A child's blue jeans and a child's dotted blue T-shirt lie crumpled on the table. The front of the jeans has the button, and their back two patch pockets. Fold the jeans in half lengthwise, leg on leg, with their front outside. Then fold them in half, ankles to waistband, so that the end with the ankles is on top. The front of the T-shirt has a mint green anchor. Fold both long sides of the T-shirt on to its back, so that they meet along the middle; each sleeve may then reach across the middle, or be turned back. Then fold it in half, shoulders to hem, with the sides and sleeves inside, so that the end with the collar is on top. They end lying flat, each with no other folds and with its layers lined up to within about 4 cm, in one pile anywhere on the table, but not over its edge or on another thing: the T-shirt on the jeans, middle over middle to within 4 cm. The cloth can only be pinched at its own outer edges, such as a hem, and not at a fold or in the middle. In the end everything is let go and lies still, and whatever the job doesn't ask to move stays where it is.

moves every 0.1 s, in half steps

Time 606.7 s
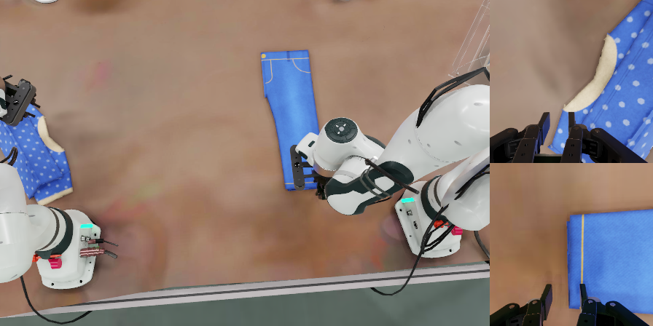C575 R557793314501599488492512599038e614631305 L339785374509599509453512413025e343633293

R484510504 L457580547519558506500e400562569
R485508505 L474576538513540500500e412558561
R487508505 L486564534512522496500
R488508504 L490532537513510498500
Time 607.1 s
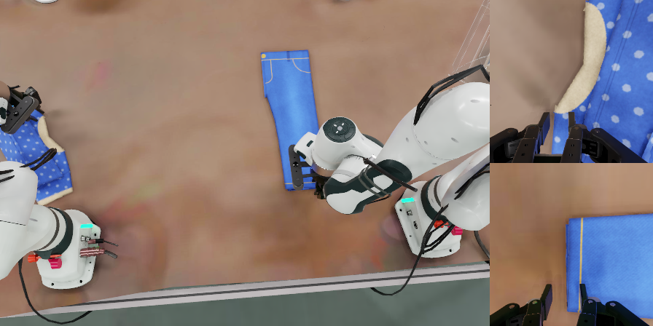C575 R556793315501599488490512599038e613631306 L337796376511599510437514424025e334640301

R493508499 L484508539512504501500
R496504497499504498461 L484498526508502503475
R499502498500502500461 L488498520507500501475
R500498500500502500464 L486498516507500501477
